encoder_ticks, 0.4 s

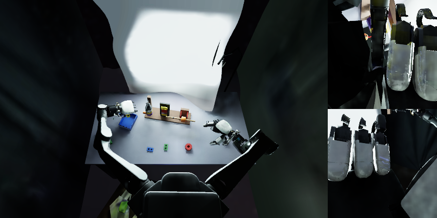R joints -84 -41 59 3 86 -18, 350 -213 159, -23 91 -33, -90 -33 -28, 94, tips 37 138 74, 41 13 82, 22 79 11, 36 77 -2, 48 77 -19. L joints 45 -70 125 69 -74 21, 511 350 75, -6 -3 -100, 47 -88 0, 24, tips 20 -97 80, 21 -46 81, 16 -73 18, 32 -72 8, 49 -71 -4. Camera -127 50 1248, 51 3 -86, 6 -100 0
1087,1577,2718,2083,3026,1841,94,37,138,74,41,13,82,22,79,11,36,77,-2,48,77,-19,2559,1250,3465,2837,1211,2292,24,20,-97,80,21,-46,81,16,-73,18,32,-72,8,49,-71,-4

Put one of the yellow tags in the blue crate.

1087,1577,2718,2083,3026,1841,94,37,138,74,41,13,82,22,79,11,36,77,-2,48,77,-19,2607,1200,3509,2791,1205,2312,15,20,-97,80,21,-46,82,16,-73,18,32,-72,8,49,-71,-4
